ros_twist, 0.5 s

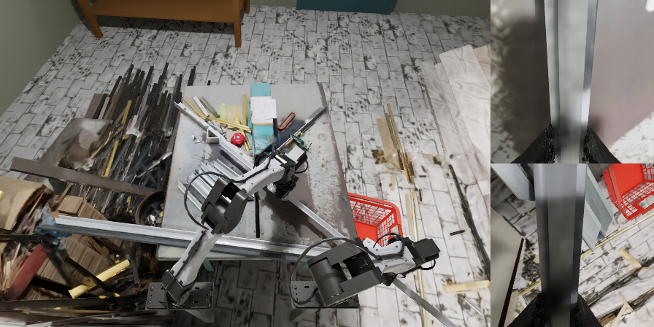R 69 -420 86, 9 -14 -99, 70 -69 16, 20. L 359 -130 76, 10 -14 -99, 70 -69 17, 20. Camera -145 0 1046, 55 2 -83, 0 -100 -2

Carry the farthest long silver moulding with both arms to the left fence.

right_twist: {linear: {x: 0.012, y: 0.005, z: -0.055}, angular: {x: 0.01, y: 0.01, z: -0.03}}
right_gripper: {position: 0.000}
left_twist: {linear: {x: 0.011, y: 0.005, z: -0.056}, angular: {x: 0.00, y: 0.00, z: 0.00}}
left_gripper: {position: 0.000}
